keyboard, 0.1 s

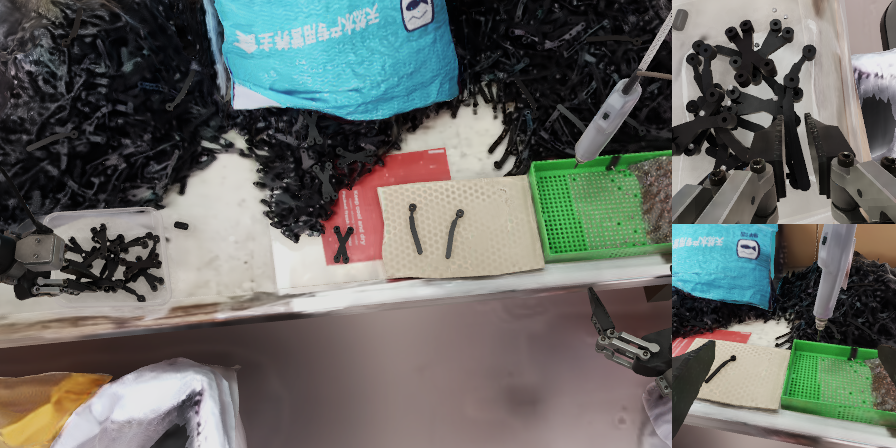R 339 911 319, -26 26 93, 96 -1 27, 100. L -339 1101 375, 53 85 3, 6 1 -100, 13. Camera 1143, 0 92 39, 100 0 0

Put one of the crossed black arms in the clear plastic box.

L> z14
